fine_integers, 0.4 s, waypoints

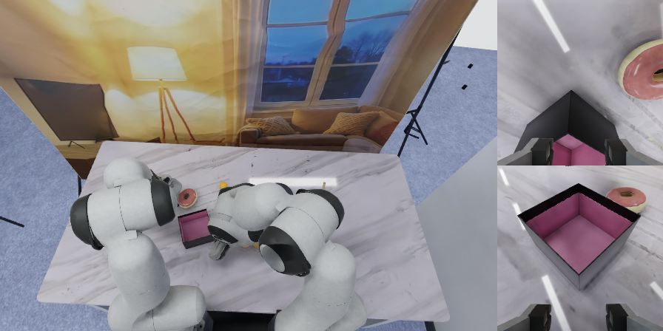R 305 99 96, 22 49 -85, 91 -41 0, 41. L 409 310 108, -17 -50 -85, 92 -38 3, 38. Camera -106 -9 1217, 57 1 -82, 5 -100 2
30456,9931,9635,-23201,-14938,-6691,4112,40919,30962,10844,22824,15142,-6223,3796

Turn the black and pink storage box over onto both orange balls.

30503,9917,9785,-23289,-14957,-6661,4235,40868,32829,9866,23231,14967,-6705,4021
